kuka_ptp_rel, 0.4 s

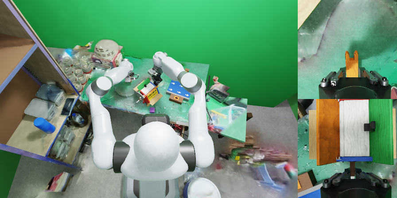R joints 35 87 -98 41 34 16 -74, 620 -51 96, -7 7 -99, 71 70 0, 12. L joints -32 -76 106 -47 27 -33 24, 743 171 49, 38 2 -93, -5 100 0, 30. Camera -128 30 1247, 48 -2 -88, -2 -100 1

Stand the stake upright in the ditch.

R: GRIP(0.0)
L: PTP_REL {A1 -7.90, A2 7.90, A3 -3.27, A4 -16.55, A5 -9.46, A6 6.58, A7 8.64}
L: GRIP(15.6)
